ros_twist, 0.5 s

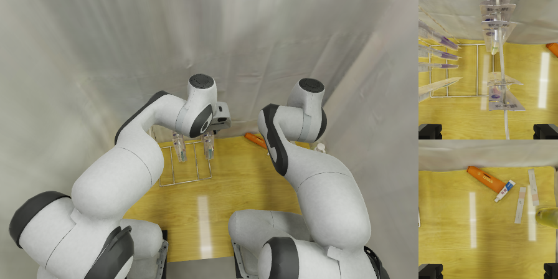R 329 -348 347, -2 -1 -100, 3 -100 0, 78. L 356 -42 354, -1 0 -100, 10 -100 0, 74. Camera -91 -42 1126, 48 -2 -88, -5 -100 -1

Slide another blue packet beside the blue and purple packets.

right_twist: {linear: {x: 0.000, y: 0.000, z: 0.000}, angular: {x: 0.00, y: 0.00, z: 0.00}}
right_gripper: {position: 0.078}
left_twist: {linear: {x: -0.007, y: -0.007, z: -0.044}, angular: {x: 0.01, y: 0.00, z: 0.00}}
left_gripper: {position: 0.073}
